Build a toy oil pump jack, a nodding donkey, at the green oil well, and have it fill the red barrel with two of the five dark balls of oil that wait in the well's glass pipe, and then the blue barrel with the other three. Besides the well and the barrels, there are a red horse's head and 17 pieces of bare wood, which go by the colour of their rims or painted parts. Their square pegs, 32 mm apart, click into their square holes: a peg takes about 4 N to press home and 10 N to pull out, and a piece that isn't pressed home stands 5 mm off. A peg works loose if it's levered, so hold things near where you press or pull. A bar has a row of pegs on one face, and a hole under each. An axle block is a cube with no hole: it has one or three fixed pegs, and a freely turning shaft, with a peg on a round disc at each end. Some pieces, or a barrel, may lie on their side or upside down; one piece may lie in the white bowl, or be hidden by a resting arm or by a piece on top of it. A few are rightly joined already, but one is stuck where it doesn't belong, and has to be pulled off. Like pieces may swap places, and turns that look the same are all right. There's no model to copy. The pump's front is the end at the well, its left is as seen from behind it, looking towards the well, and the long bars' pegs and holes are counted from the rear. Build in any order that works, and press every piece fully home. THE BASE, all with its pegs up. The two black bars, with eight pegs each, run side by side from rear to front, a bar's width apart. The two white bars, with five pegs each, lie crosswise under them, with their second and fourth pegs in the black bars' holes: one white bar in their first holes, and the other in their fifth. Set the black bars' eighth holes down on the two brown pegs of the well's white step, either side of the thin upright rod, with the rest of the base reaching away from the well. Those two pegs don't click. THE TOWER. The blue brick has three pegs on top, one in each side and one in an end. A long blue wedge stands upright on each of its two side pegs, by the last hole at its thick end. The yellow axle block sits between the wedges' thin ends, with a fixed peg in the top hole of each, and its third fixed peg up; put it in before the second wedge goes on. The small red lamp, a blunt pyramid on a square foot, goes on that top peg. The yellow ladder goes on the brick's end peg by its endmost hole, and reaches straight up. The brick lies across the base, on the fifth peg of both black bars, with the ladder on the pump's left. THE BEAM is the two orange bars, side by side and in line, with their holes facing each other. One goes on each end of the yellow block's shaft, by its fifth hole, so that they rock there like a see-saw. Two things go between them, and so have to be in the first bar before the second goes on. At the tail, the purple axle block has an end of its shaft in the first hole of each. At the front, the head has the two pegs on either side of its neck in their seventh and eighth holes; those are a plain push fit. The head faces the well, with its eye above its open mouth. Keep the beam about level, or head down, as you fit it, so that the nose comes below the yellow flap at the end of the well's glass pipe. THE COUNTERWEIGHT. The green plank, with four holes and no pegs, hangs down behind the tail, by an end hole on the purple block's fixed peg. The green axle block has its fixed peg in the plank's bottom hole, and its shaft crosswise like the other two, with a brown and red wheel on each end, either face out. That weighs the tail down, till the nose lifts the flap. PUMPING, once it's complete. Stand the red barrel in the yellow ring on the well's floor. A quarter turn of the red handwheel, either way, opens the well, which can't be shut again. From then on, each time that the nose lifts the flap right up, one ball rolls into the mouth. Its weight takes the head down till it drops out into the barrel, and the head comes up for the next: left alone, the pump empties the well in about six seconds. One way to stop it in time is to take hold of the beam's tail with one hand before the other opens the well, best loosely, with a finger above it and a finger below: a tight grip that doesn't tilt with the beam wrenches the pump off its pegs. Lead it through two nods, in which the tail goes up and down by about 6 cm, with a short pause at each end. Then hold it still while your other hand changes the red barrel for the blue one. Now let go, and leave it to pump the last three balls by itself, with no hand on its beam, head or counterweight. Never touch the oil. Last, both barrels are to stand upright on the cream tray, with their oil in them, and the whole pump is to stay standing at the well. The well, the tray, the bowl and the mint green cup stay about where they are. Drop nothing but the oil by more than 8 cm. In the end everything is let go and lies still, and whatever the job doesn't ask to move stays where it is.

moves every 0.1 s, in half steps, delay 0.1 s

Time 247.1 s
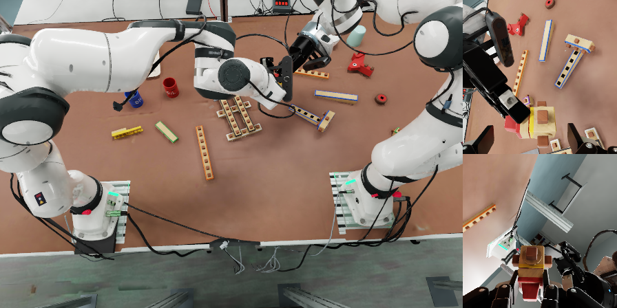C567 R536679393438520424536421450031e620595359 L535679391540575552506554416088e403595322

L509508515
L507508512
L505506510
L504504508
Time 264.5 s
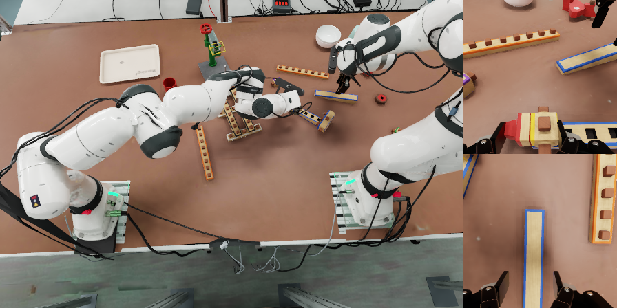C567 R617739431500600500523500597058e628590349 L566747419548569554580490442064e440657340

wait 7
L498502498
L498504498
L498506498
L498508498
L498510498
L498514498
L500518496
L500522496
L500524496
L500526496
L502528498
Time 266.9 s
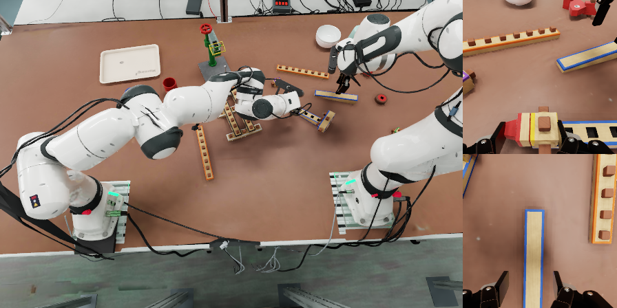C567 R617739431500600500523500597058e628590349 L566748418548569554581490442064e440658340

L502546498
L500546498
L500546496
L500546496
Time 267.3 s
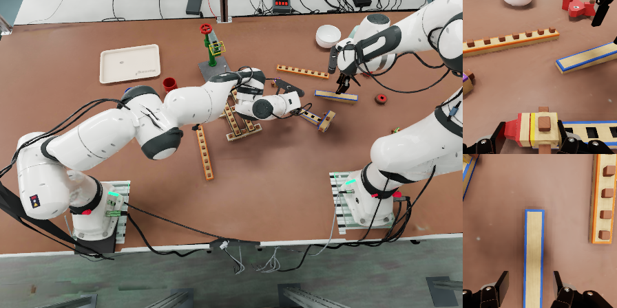C567 R617739431500600500523500597058e628590349 L566748418548569554580490441064e440658340

L500546496
L498536498
L498526498
L496516498
L496506498
L494502500
L494498500
L494498500
L494498500
L494498500
L494498500
L494498500
L494498500
L494498500
L494498500
L494498500
L496498500
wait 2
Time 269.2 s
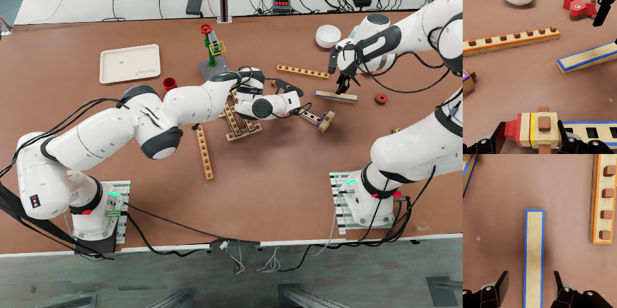C567 R617739431500600499523501597058e628590349 L566748418548569554581489442064e440658340

hold
hold
hold
L502498500502500500514
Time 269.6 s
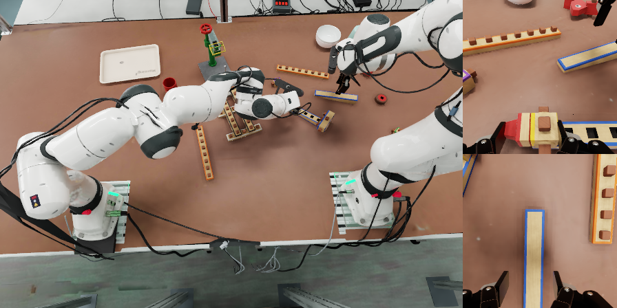C567 R617739431500600499523501597058e628590349 L565748418548569554581489442064e440657340

L502498500502500500511
L502498500502500500511
L502498500502500500506
hold
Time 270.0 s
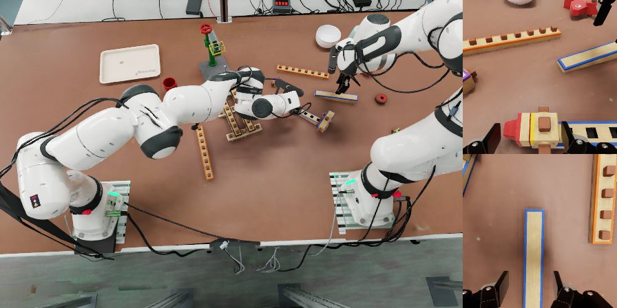C567 R617739431500600500523500597058e628590349 L565749418548569554581489442075e440657340

hold
hold
hold
hold
hold
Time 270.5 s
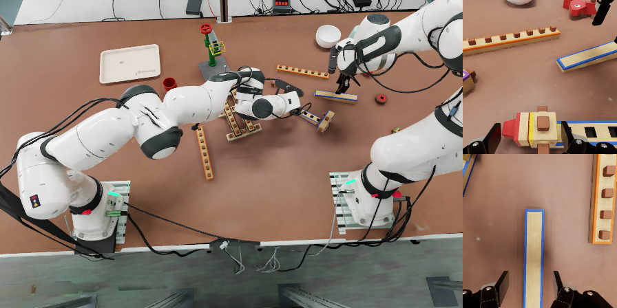C567 R617739431500600500523500597058e628590349 L566748418548569554581490442075e440657340

hold
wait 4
L498494496
L494488492
L483474481
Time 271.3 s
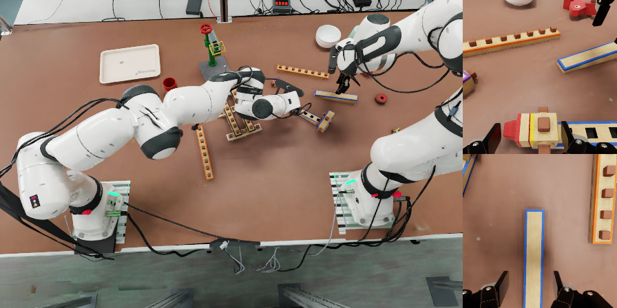C567 R617739431500600500523500597058e628590349 L566748418548569555581490442075e440656339

L472462468
L454452457498502502500
L439446450
L417452451495504510500
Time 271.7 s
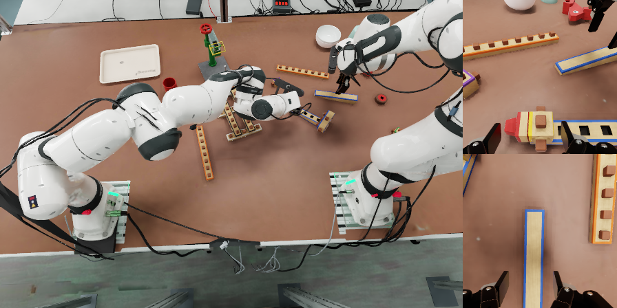C567 R617739431500600500523500597058e628590349 L564743416548568555581490442075e440650336

L399460454493506516500
L404474460493506516500
L398482462491508519492
L398490462491512521492
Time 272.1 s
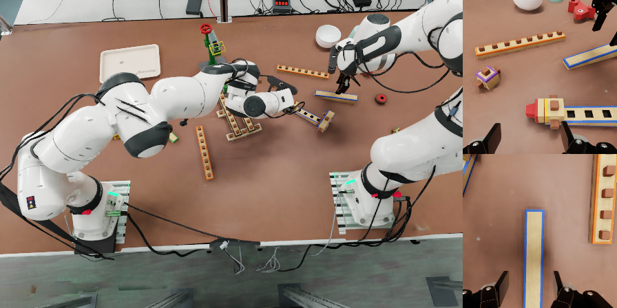C567 R617739431500600500523500597058e628590349 L553737412543572555582493443075e437635333

L394494460490514525493
L416494467493512520500
L416488469493512520500
L412486469493514520500
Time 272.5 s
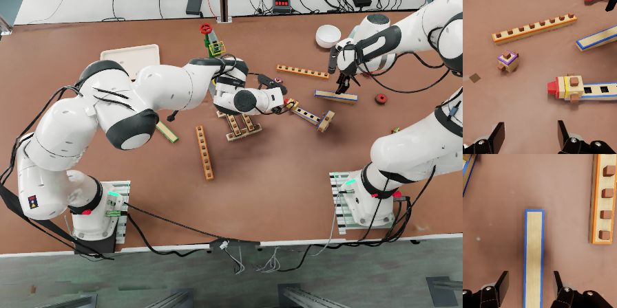C567 R617739431500600500523500597058e628590349 L540736410537578551581499442067e431625333

L404486466491514523500
L424486471493514518500
L420482471491512518492
L416482471491512519492
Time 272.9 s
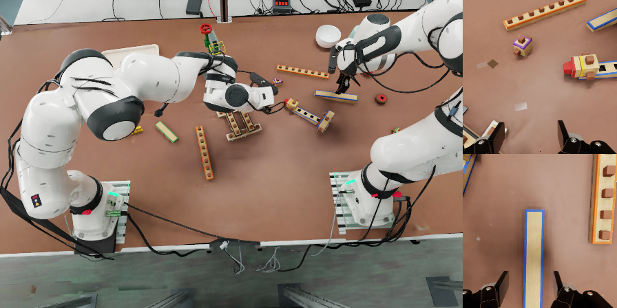C567 R617739431500600500523500597058e628590349 L528735408531582547579505439067e424617335

L406484466489514521492
L428484470491512516500
L426482470489512515495
L420482469489512517500
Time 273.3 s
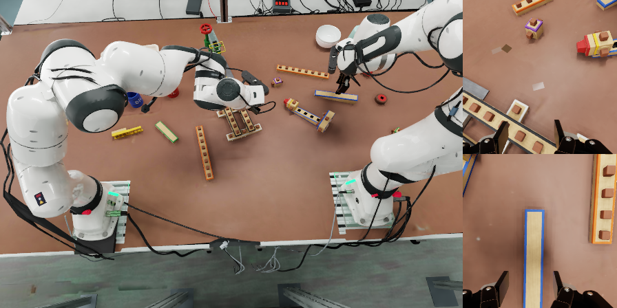C567 R617739431500600500523500597058e628590349 L516734406525587543576510436059e417610335

L410482469489512519500
L430480472491512516500
L427478474489512513500
L424478471489512515500
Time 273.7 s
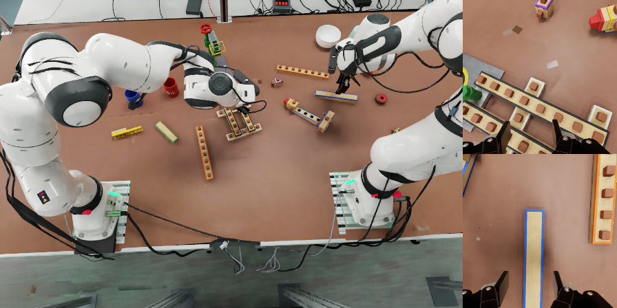C567 R617739431500600500523500597058e628590349 L504734404518590539573514434054e411605335

L412478471487514517500
L431478476491512514500
L429476476491512514500
L425476474489512513500
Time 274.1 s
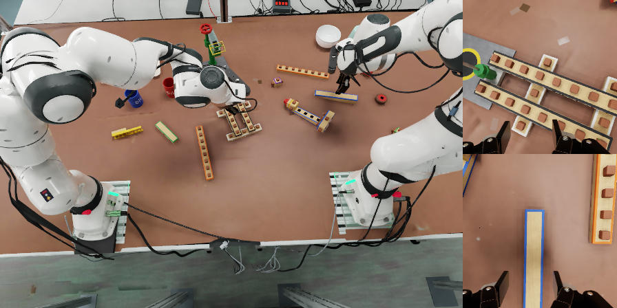C567 R617739431500600500523500597058e628590349 L492733402511594533570517430054e405601334

L416476471487514517500
L435476476489512511500
L431476478491512512495
L427480478489512513500
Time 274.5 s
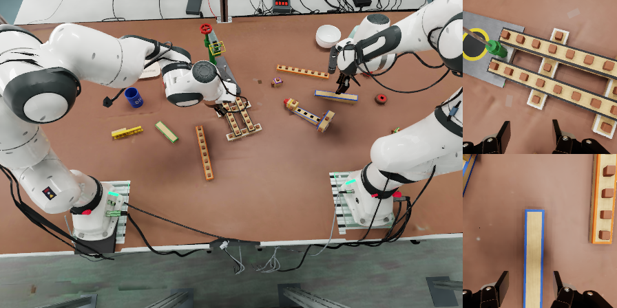C567 R617739431500600500523500597058e628590349 L480731400504596528566518427054e399597332

L415482475487514515500
L437482478489512509500
L435484480491512510500
L429488478489514511500
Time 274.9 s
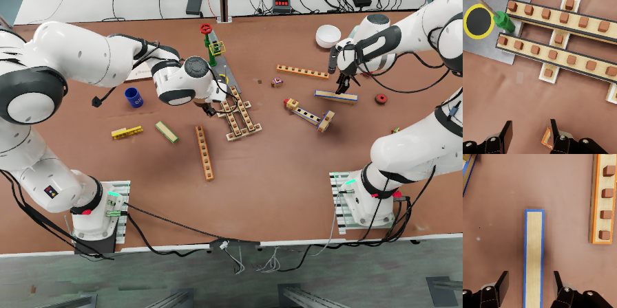C567 R617739431500600500523500597058e628590349 L468731398497597523562520424049e395594329

L419492475487514513500
L439490480489512509500
L437490482489512509500
L431490482489514511500
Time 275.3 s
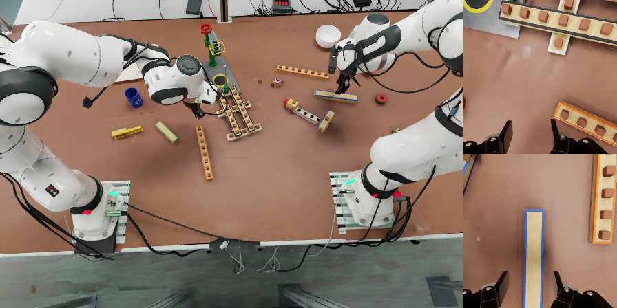C567 R617739431500600500523500597058e628590349 L456732396490598517558520421049e391592327

L421492481487514513500
L441490485490512507500
L437490486490512507500
L431490486487512509500
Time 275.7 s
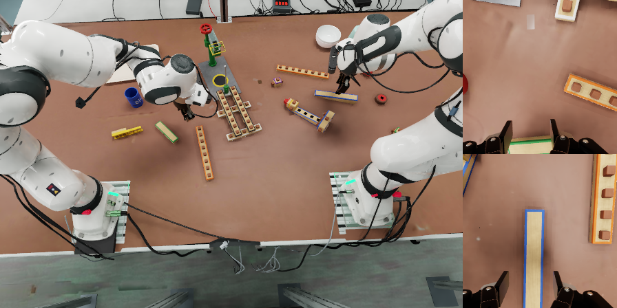C567 R617739431500600500523500597058e628590349 L445733393483598512554519418049e389591326

L419492485485514511500
L439490488490512507500
L437492488488512507500
L433492486488512507500
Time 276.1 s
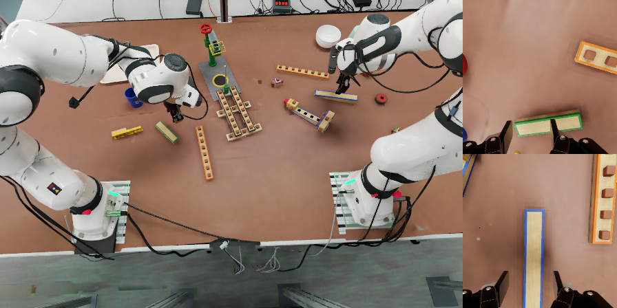C567 R617739431500600500523500597058e628590349 L433735391476597506549518415049e386590325

L421494485485514509500
L440492491488512505500
L436492490488512505500
L432492490488512507500
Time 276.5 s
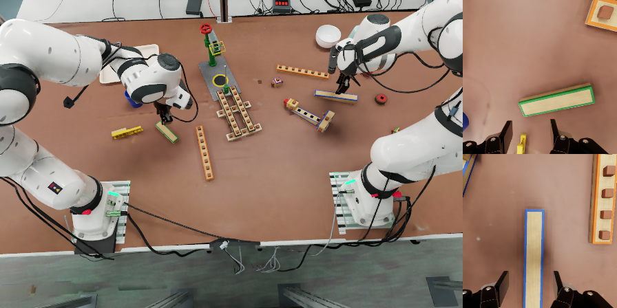C567 R617739431500600500523500597058e628590349 L421736389470595501545515412049e384590324

L421492487485512509500
L440490493490512505500
L436492496490512507500
L428492496488514507500
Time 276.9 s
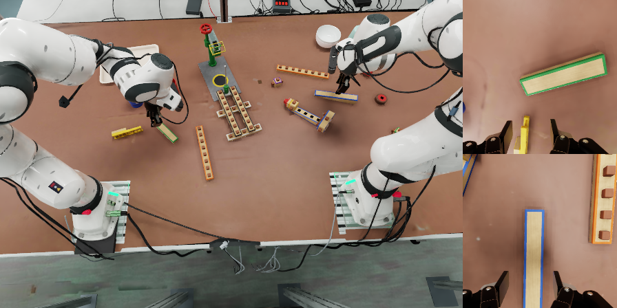C567 R617739431500600500523500597058e628590349 L410737387465593494543510410049e383589324

L418494495487516509500
L434492502492516508500
L438490504492514508500
L446490505494514508500
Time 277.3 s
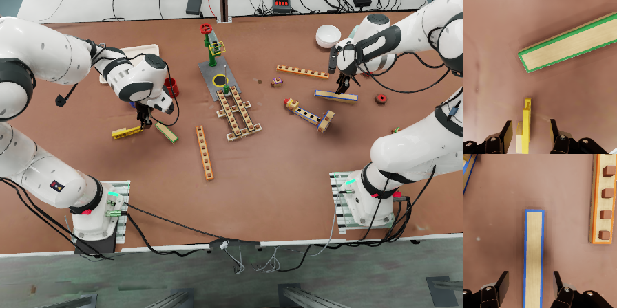C567 R617739431500600500523500597058e628590349 L399738384460591487540505409049e381589325

L448490507494516506500
L453490509496514504500
L459490510496514504500
L467490512498514504500
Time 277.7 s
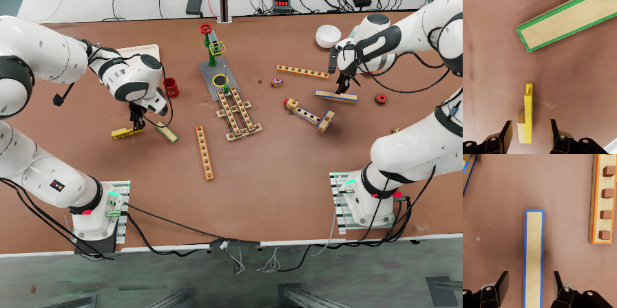C567 R617739431500600500523500597058e628590349 L392739383457589484538502408049e380589325

L475490513498514502500
L479490513498512502500
L477490513498512502500
L477492515498512502500
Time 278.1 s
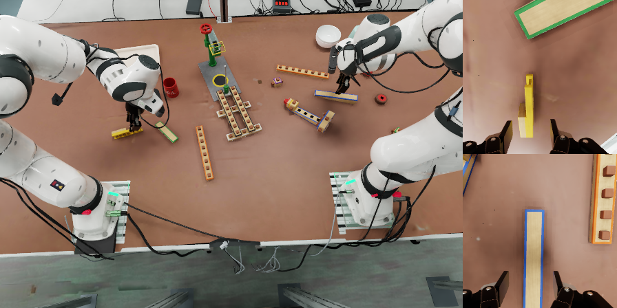C567 R617739431500600500523500597058e628590349 L389739382455587482537500407049e380589326

L477492515500512502500
L483492515500512500500
L489492515500510500500
L493492516502510500500
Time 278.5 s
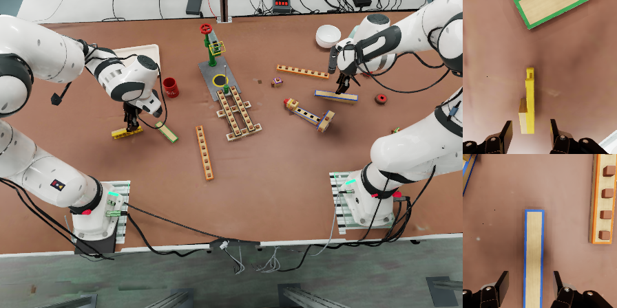C567 R617739431500600500523500597058e628590349 L386739382454587481537499407049e380589326

L495492518502510498500
L495492518502510498500
L495492518502510498500
L497492516502510498500
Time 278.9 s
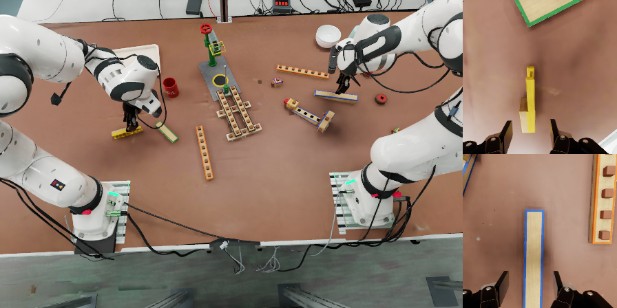C567 R617739431500600500523500597058e628590349 L385739382453586482535499406049e380589326

L501494512502506498500
L506494508
L508498504
L506500502
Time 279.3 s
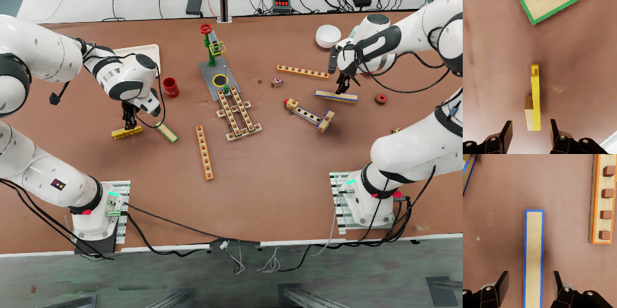C567 R617739431500600500523500597058e628590349 L385738384453587483533500405049e379589325

hold
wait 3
R500506500
R500512500
R502528500
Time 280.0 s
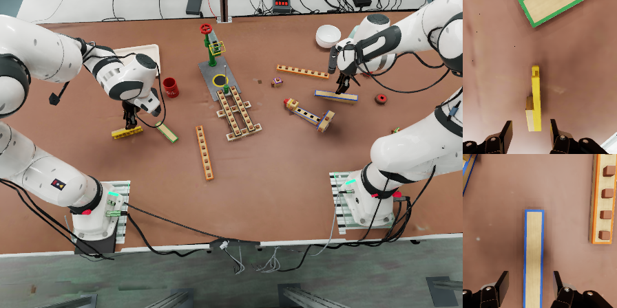C567 R617739431500600500523500597058e628590349 L385738384453587484532500405049e379589325

R502542500
R502550498
R504552498
R506544500
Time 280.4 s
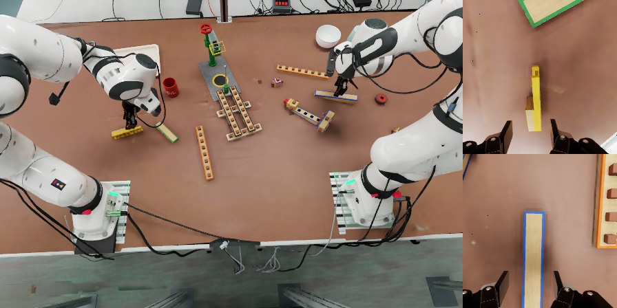C567 R616744431499600500523501597058e628592353 L385738384453587484532500405049e379589325

R508534502
R510526505
R510520505
R510516505
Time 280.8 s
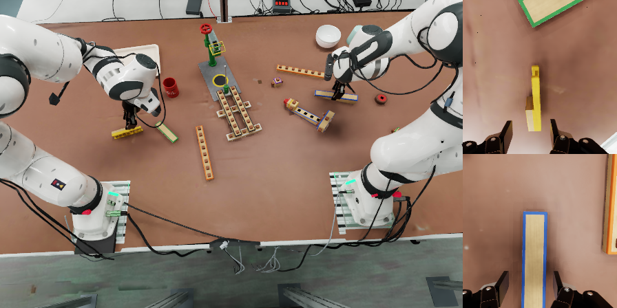C567 R616750430498600499523501597058e628594358 L385738384453587484532500405049e379589325

R510516503
R510516503
R510514503
R508512502
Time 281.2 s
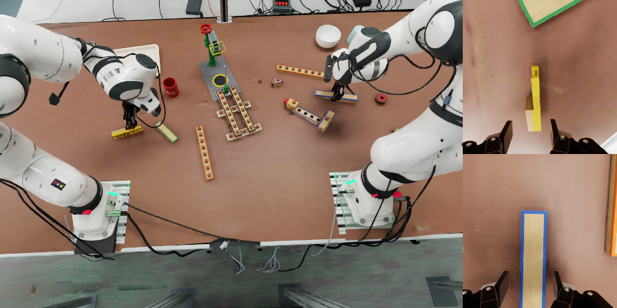C567 R616752430498600499523501597058e628595360 L385738384453587484532500405049e379589325

R508508502
R508504502
R508500502
R508498502
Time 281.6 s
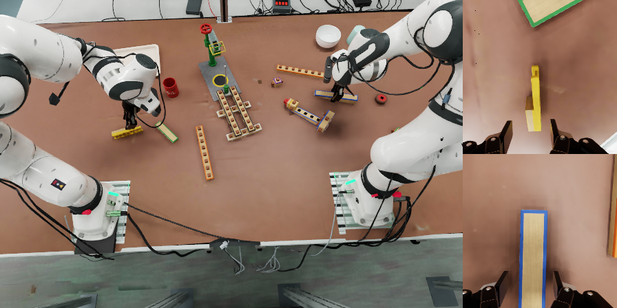C567 R616753431498600499523501597058e628596361 L385738384453587484532500405049e379589325

R506498502
R502500500
hold
hold
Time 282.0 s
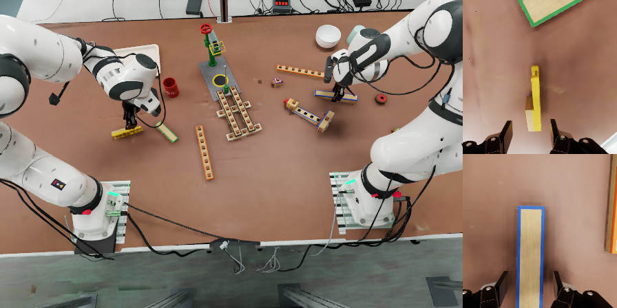C567 R617753431500600500523501597058e629596361 L385738384453587484532500405049e379589325

hold
hold
hold
R500500500502500500460
